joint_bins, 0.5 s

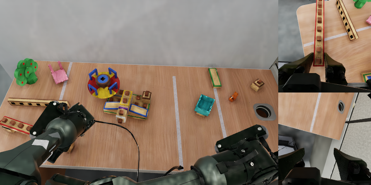R joints -69 43 -32 -4 55 -85, 58 -319 143, 14 -45 -88, 28 -84 47, 85. L joints -12 69 -22 37 53 -110, 158 230 58, 12 48 -87, 96 -26 -2, 31. Camera -112 -31 712, 58 3 -81, 6 -100 0

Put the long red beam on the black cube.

128 128 128 128 128 128 220 127 128 128 129 129 130 0
